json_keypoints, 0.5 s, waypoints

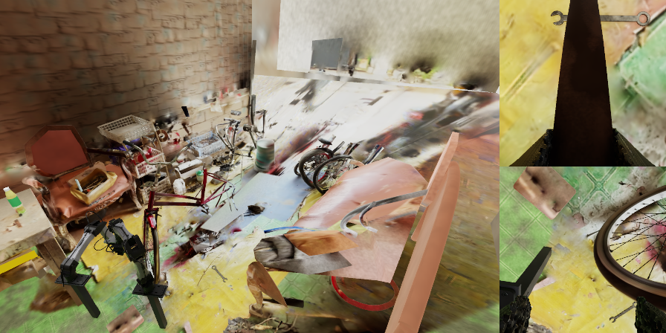R 143 -62 665, -1 10 -99, 99 14 1, 69. L 455 271 209, 32 8 -94, 18 -98 -2, 36. Camera -818 -1054 2013, 84 11 -53, 13 -99 0
{"right": {"points": [144.1, -73.8, 784.6, 98.8, -68.2, 665.0, 187.2, -55.3, 665.5]}, "left": {"points": [416.8, 262.1, 322.3, 460.4, 243.5, 208.6, 450.1, 298.9, 209.5]}}

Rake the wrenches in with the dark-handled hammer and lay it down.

{"right": {"points": [144.1, -73.8, 784.6, 99.4, -68.1, 665.0, 186.6, -55.4, 665.5]}, "left": {"points": [429.1, 260.9, 327.4, 481.3, 259.5, 218.9, 477.7, 279.2, 218.8]}}
